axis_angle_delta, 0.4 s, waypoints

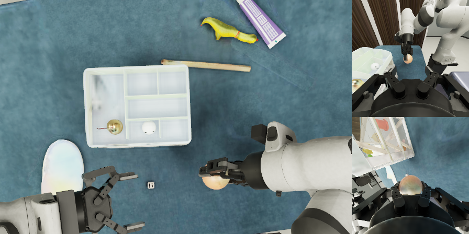R 314 -79 137, -6 66 -75, -36 -71 -60, 57. L 289 87 237, 4 -90 -42, -100 -5 0, 85. Camera 375 2 998, 9 -1 -100, -10 -99 0

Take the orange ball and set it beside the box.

right position: -1.4 6.0 4.8; rotation: 0.75 -0.56 0.36 23.5; gripper: 1.7
left position: 0.0 0.0 0.0
